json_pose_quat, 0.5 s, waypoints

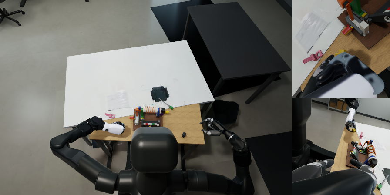R 304 -317 287, -1 92 -38, 96 12 25, 32, tips -22 104 165, -24 156 181, -27 98 112, -47 103 114, -64 103 107. L 397 199 107, 62 -13 -78, -59 -73 -35, 34, tips 48 107 158, 50 165 163, 42 111 103, 62 113 95, 77 117 89. Camera -90 27 1272, 52 -1 -85, -1 -100 0
{"right": {"position": [0.304, -0.317, 0.287], "rotation": [0.339, -0.497, -0.666, -0.441], "gripper": 0.032, "thumb": [-0.022, 0.104, 0.165], "index": [-0.024, 0.156, 0.181], "middle": [-0.027, 0.098, 0.112], "ring": [-0.047, 0.103, 0.114], "little": [-0.064, 0.103, 0.107]}, "left": {"position": [0.397, 0.199, 0.107], "rotation": [0.062, -0.868, 0.365, -0.330], "gripper": 0.034, "thumb": [0.048, 0.107, 0.158], "index": [0.050, 0.165, 0.163], "middle": [0.042, 0.111, 0.103], "ring": [0.062, 0.113, 0.095], "little": [0.077, 0.117, 0.089]}}

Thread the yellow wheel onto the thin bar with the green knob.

{"right": {"position": [0.335, -0.266, 0.325], "rotation": [0.370, -0.459, -0.639, -0.494], "gripper": 0.035, "thumb": [-0.022, 0.104, 0.164], "index": [-0.024, 0.155, 0.181]}, "left": {"position": [0.390, 0.145, 0.116], "rotation": [0.069, -0.813, 0.453, -0.358], "gripper": 0.000}}
